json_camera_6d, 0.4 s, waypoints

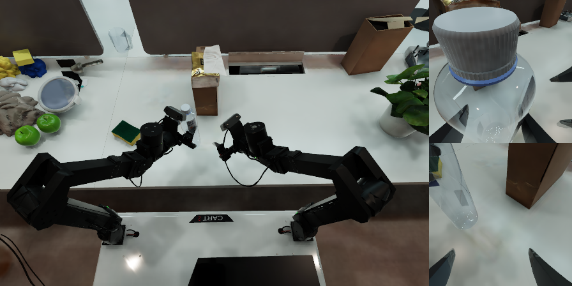R 39 -21 870, -57 -27 77, 74 -58 35, 84. L -92 -64 840, 54 -52 66, 83 48 -30, 53. Camera 835, 0 -51 -86
{"right": {"position": [0.039, -0.021, 0.870], "rotation": [-0.358, -0.769, -0.530, 0.736, -0.582, 0.347], "gripper": 0.084}, "left": {"position": [-0.092, -0.064, 0.840], "rotation": [0.161, -0.710, -0.685, 0.828, 0.475, -0.299], "gripper": 0.053}}

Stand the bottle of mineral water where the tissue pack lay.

{"right": {"position": [0.039, -0.021, 0.869], "rotation": [-0.358, -0.768, -0.531, 0.736, -0.582, 0.346], "gripper": 0.085}, "left": {"position": [-0.092, -0.062, 0.844], "rotation": [0.167, -0.715, -0.678, 0.828, 0.475, -0.298], "gripper": 0.036}}
